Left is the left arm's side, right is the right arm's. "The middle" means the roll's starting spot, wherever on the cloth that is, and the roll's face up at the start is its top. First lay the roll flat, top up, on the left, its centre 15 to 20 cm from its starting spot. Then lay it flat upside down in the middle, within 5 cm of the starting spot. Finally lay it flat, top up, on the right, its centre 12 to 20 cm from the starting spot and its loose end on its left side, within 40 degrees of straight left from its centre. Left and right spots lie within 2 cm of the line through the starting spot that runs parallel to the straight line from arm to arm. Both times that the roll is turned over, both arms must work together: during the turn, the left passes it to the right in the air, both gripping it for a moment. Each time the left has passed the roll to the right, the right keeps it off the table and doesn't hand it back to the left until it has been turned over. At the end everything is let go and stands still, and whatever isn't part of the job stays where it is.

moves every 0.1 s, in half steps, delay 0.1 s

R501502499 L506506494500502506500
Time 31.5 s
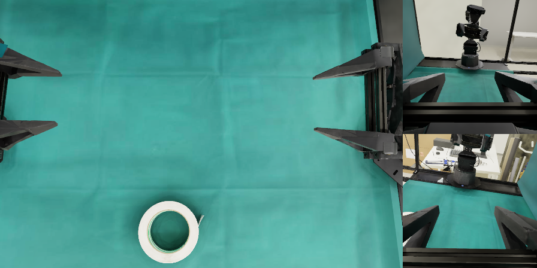C577 R541621287400500500500484599065 L456619289600501500500505600065

R500504497 L513512490501504510500
R500506492499496499500 L528524477503508523500
R501508487499494499500 L541530464503514531500
R501516482500492497500 L548536455503516537493
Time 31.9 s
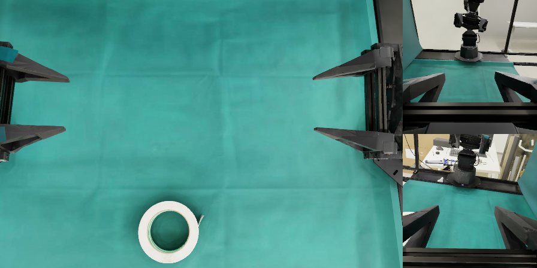C577 R542621287400501500500486599065 L459624288599511498501504600065

R503522480499492496500 L552538453504516538493
R500514483499494496500 L538522467504512524500
R500520480499492496500 L538520467504512524500
R501526476497490494500 L544526462506512528500
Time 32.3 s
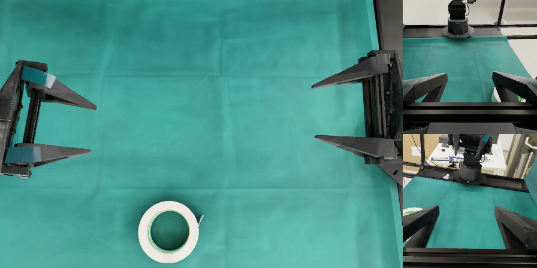C577 R542624285400503497497487599065 L466632281594532491509503600059

R500522480499492496500 L535518467504510521500
R501524476499490496500 L538520464503510523495
R503532469497488494500 L545526460506512528495
R501526473497490494500 L537520466504510521500
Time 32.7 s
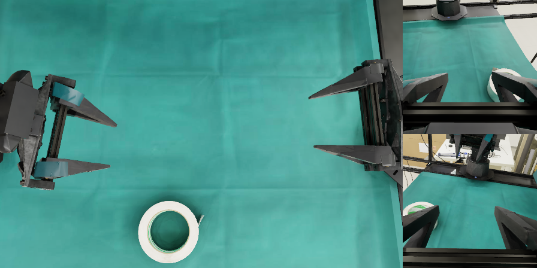C577 R542628282400506493492488599065 L472639276586549487514501599056

R503530469497488492500 L538520464506510523500
R504534467497488492500 L544526462507510527500
R504528473497490494500 L535516467504508521500
R504532470496488493500 L537518466506508523495
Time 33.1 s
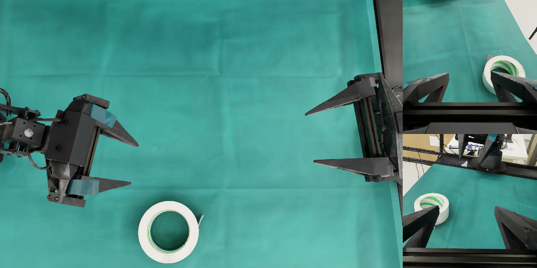C577 R543634277401510487486491599065 L478646270575564485520500598054

R504538467496488490500 L544526462509508528495
R503530472499490493500 L534514469506508520500
R504530470499488493500 L534516469506508523500
R504534470499488493500 L539522466507508527500
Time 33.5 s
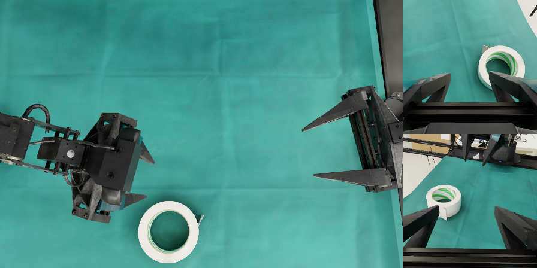C577 R544639273403514481480494598065 L484653265562577485524499597050

R504538467499488490500 L542532460510510535500
R506538463499488490500 L542534457511510537500
R506532469497490492500 L539532463511510537500
R504528473497490492500 L534528469511508534500
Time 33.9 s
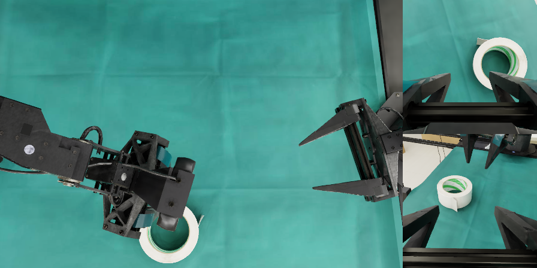C577 R544645268405519475474497597065 L490662260541591488529500596050

R503516483499494496500 L524508479507506521500
R504512484500494497500 L520502480507506518500
R504512484500494497500 L518500482507506518500
R503512486500494497500 L517502483507504518500
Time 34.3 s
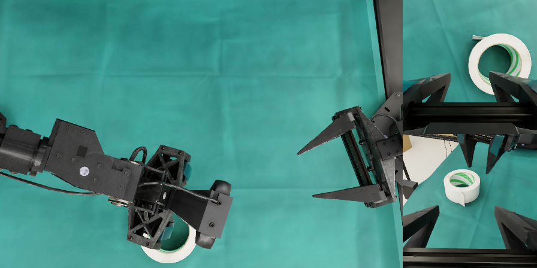C577 R545648266407522472471499596065 L493669257522597492532500595050

R503508489 L514492486504504510500
R504506490 L511488489503504508500
R504506490500496497500 L510488490503502508500
R503508492 L510488490504502510500
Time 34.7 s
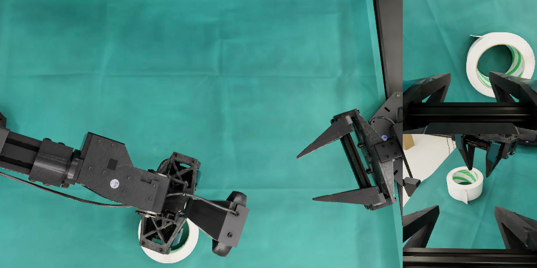C577 R545650265407523471470500595065 L494673256511599496534501594050

R503508492 L510488490504502510500
R501504493 L510484490501502507500
R501502490 L508482491501502504500
R501502493501496499500 L507482493503502506500
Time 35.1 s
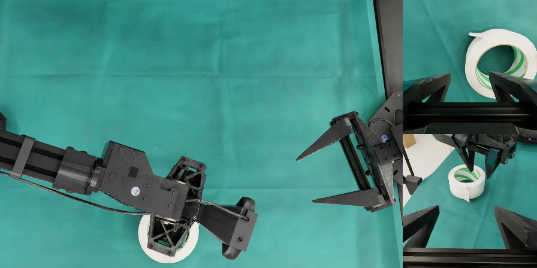C577 R545651264408524470469501595065 L495676255501600498535501594050

R501502493 L507478493
R501502496 L508476491
L508472491497502494500
L508472491499502493500
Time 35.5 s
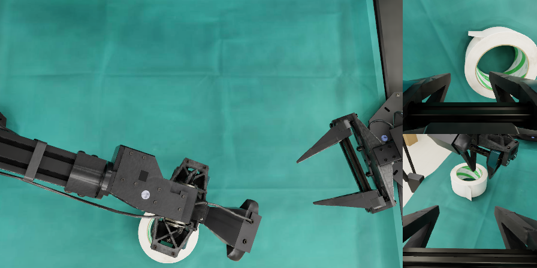C577 R545651263408525469468501595065 L495677255497600500535501594050

L507472493499502493500
L508470494499500493500
L507472493497500494500
L507474496497500494500
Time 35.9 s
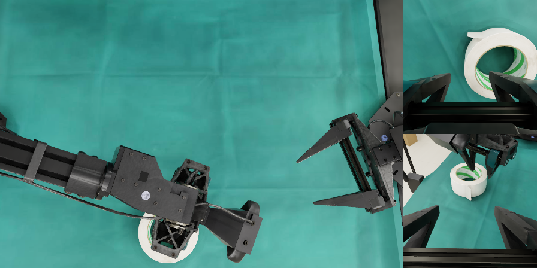C577 R545651263408526469468501595065 L495676255498600500536501593050

L503482497
L500490497
L499496499
hold
